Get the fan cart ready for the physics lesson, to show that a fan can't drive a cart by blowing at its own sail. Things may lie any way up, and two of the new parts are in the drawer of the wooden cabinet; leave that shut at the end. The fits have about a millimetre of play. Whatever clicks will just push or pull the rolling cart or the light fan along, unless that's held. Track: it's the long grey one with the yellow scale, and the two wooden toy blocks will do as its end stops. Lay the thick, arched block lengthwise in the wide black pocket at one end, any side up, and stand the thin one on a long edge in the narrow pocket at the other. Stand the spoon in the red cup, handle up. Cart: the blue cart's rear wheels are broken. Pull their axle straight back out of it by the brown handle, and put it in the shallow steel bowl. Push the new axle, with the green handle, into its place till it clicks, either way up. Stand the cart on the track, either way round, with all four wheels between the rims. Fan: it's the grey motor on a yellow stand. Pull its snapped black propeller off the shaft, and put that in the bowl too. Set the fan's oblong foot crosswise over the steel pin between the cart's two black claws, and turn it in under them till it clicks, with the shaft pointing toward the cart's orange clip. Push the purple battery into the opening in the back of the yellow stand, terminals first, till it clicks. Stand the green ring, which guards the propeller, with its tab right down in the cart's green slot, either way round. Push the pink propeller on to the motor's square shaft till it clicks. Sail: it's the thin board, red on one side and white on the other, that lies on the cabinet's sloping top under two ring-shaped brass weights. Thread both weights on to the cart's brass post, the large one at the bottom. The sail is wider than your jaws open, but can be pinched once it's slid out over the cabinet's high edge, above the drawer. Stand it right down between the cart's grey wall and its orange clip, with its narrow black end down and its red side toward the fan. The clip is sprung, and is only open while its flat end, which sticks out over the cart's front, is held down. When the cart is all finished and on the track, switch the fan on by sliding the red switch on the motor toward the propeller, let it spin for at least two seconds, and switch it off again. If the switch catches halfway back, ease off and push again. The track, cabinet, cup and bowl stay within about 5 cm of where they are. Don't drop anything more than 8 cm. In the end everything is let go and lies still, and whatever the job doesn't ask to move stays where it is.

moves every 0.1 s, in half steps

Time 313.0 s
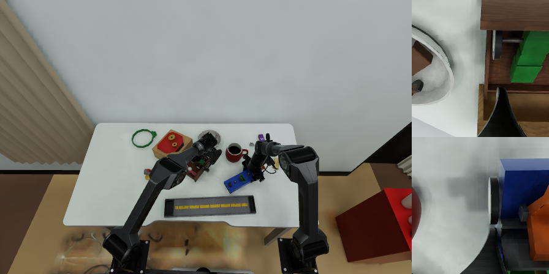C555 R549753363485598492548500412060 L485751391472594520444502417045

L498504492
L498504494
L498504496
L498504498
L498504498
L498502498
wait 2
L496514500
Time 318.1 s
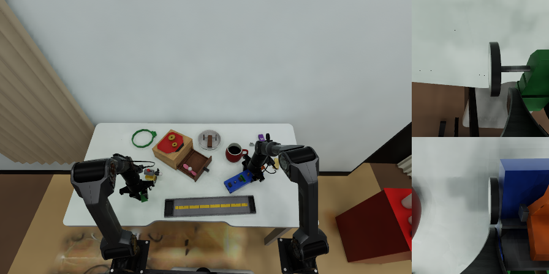C555 R549753363485598492548500412060 L427743332516596479595490529026

L459588524478400499490
L464580526482410501490
L467570524484418503490
L477548519488428503490
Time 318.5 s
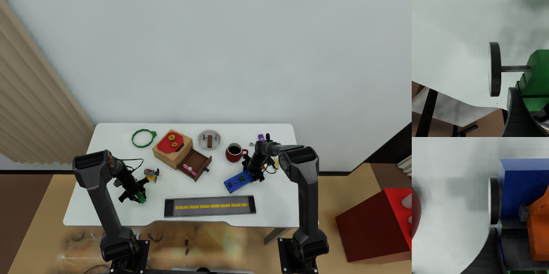C555 R549753363485598492548500412060 L422755335525594478575496566026

L485534515492436502490
L491518511496458502490
L494508506498476502490
L494504504500486502490
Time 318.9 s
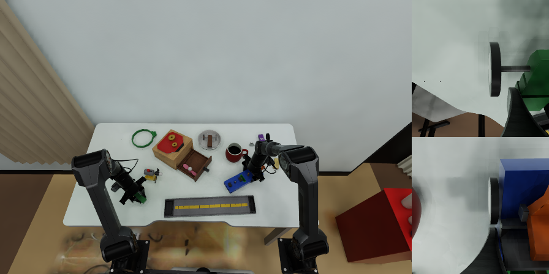C555 R549753363485598492548500412060 L421758336529594480557500582026

L496504504500490502490
L496504504502492502490
L496502504502492500490
L496502502500492500490
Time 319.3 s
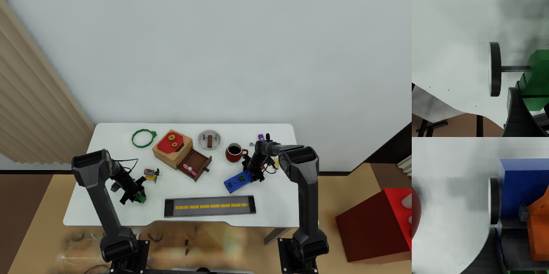C555 R549753363485598492548500412060 L421759336529594481556500583026

L496502502500494500490
L496502502500494500490
L496502500500494500490
L496502500500494500490
L496502500500494500490
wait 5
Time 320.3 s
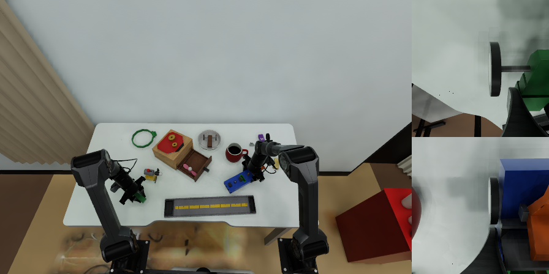C555 R549753363485598492548500412060 L420759337529594482555499584026

hold
hold
hold
L498508500
L496516502
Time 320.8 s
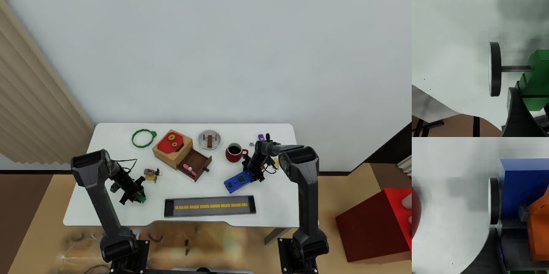C555 R549753363485598492548500412060 L420759337529594482554500584026

L494522504502500502490
L490522509
L490522509
L490520509
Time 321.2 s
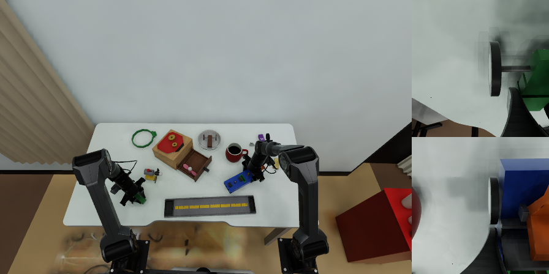C555 R549753363485598492548500412060 L419763337529594482552500585026

L494512506
L496504506
L498504506504502502519
L496504506502502502519
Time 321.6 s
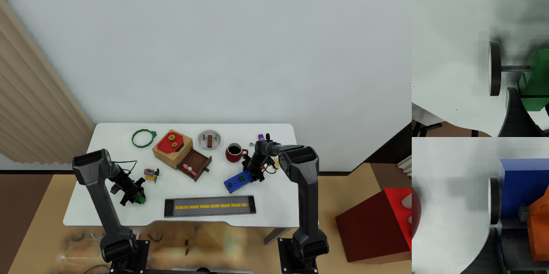C555 R549753363485598492548500412060 L418764337529594483552500585035

L496504504502502502516
hold
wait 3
L496490504
L494478504
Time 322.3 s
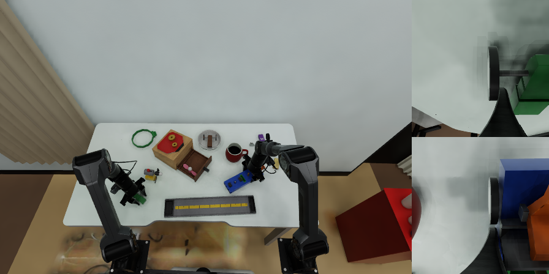C555 R549753363485598492548500412060 L418764338528595483552499585044

L490458507502502502500
L487442509504502504500
L492450502513500519500
L502466492518500533500
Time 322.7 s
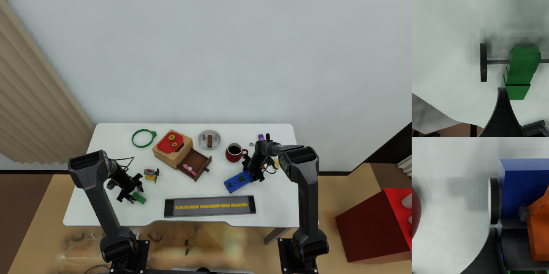C555 R549753363485598492548500412060 L416757340522597489553498585044

L515486483520486531500
L521498485522474525500
L523504489526466525500
L523504491528462528500
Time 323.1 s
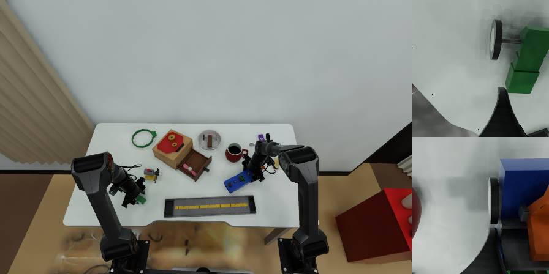C555 R549753363485598492548500412060 L419757337507600502542496590044

L521502491530468540500
L519500489531474550500
L515500489530490562500
L511498487528502570500
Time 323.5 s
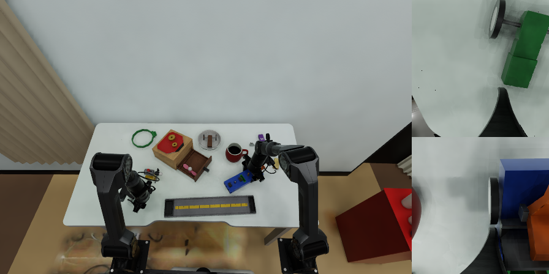C555 R549753363485598492548500412060 L424758336478596518534490593044

L505498486525514577500
L501496486523520581500
L495492488523520577500
L494490494524520571500
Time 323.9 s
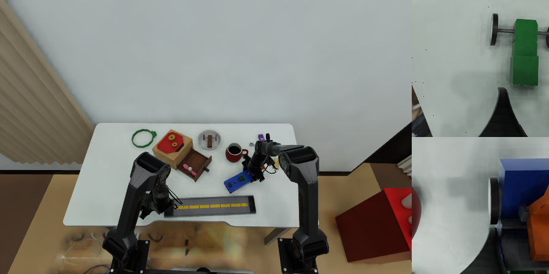C555 R549753363485598492548500412060 L425758333446579531547497588044

L496488502519514545500
L496488504511506523500
L496492502504500508500
L498496502
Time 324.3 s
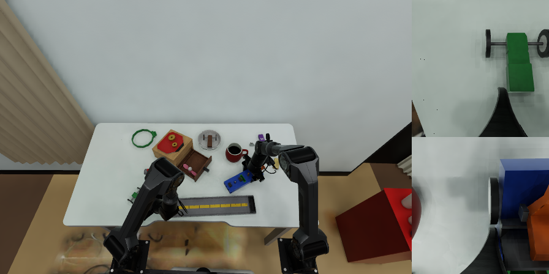C555 R549753363485598492548500412060 L424757334435565540552500585044

L500496502
L498496502
L498496500
hold
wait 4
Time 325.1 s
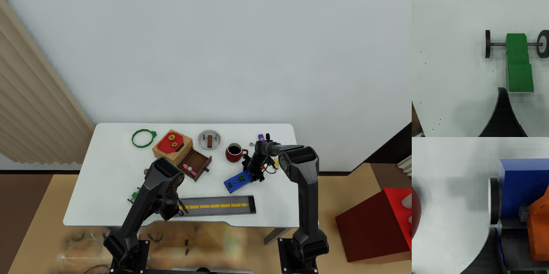C555 R549753363485598492548500412060 L424757334435565540552500585044

hold
hold
hold
hold
L494508504
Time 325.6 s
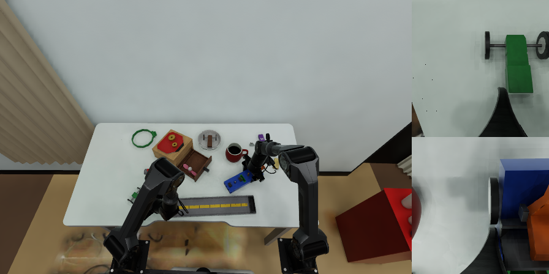C555 R549753363485598492548500412060 L424757334435564540552500585044

L486516507
L479524513
L477528519
L479526521
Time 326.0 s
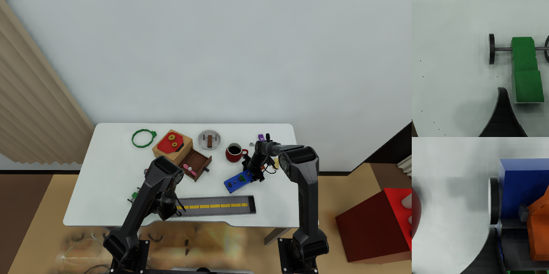C555 R549753363485598492548500412060 L421760335434564540552501585044

L483522519
L489518515
L495514512
L499508510
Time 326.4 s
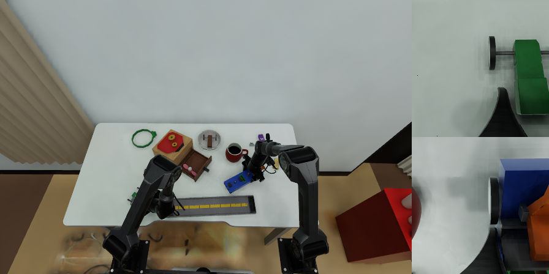C555 R549753363485598492548500412060 L419762336434564540553501585044

L498506508
L498506506502498498460
L500506506502498498460
L500504506502498498471
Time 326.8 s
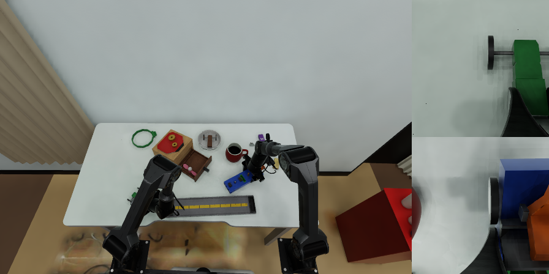C555 R549753363485598492548500412060 L419762337434564540553501585026

L500504504502498498475
L500504504502498498475
L500504504502498498475
L500494504
L500482504
L512464501502506498490
L520450495500514498490
